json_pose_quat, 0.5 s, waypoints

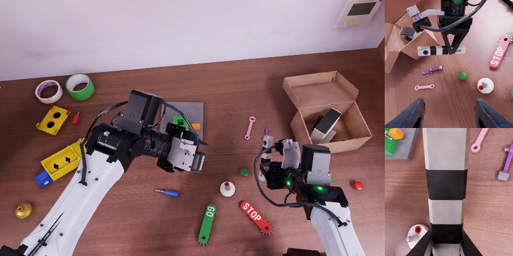R 275 -220 116, 60 37 -71, 9 -91 -40, 20. L 269 -31 279, -2 -82 -58, -82 34 -45, 42. Camera -1 1 919, 47 -3 -88, -9 -100 -2
{"right": {"position": [0.275, -0.220, 0.116], "rotation": [0.206, -0.925, 0.022, -0.319], "gripper": 0.020}, "left": {"position": [0.269, -0.031, 0.279], "rotation": [0.223, 0.408, -0.788, 0.403], "gripper": 0.042}}

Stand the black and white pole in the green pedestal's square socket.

{"right": {"position": [0.286, -0.146, 0.168], "rotation": [0.199, -0.789, -0.341, -0.470], "gripper": 0.000}, "left": {"position": [0.267, -0.031, 0.276], "rotation": [0.228, 0.409, -0.787, 0.400]}}
